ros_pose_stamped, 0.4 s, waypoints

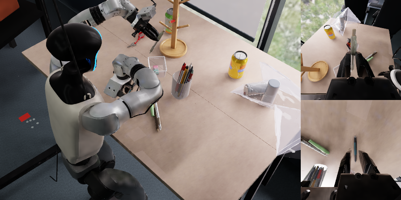R 213 87 65, 6 10 -99, -40 92 7, 19. L 379 101 238, 38 -76 -52, -89 -46 2, 10. Camera -222 -687 1069, 37 52 -77, 81 -58 0
right_pose: {position: {x: 0.2130, y: 0.0870, z: 0.0645}, orientation: {x: -0.201, y: 0.978, z: 0.045, w: 0.040}}
right_gripper: {position: 0.0195}
left_pose: {position: {x: 0.3785, y: 0.1010, z: 0.2377}, orientation: {x: 0.747, y: -0.451, z: 0.415, w: 0.260}}
left_gripper: {position: 0.0098}

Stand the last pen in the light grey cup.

right_pose: {position: {x: 0.2103, y: 0.0952, z: 0.0564}, orientation: {x: -0.245, y: 0.968, z: 0.018, w: 0.061}}
right_gripper: {position: 0.0193}
left_pose: {position: {x: 0.3775, y: 0.1004, z: 0.2425}, orientation: {x: 0.742, y: -0.454, z: 0.419, w: 0.260}}
left_gripper: {position: 0.0000}
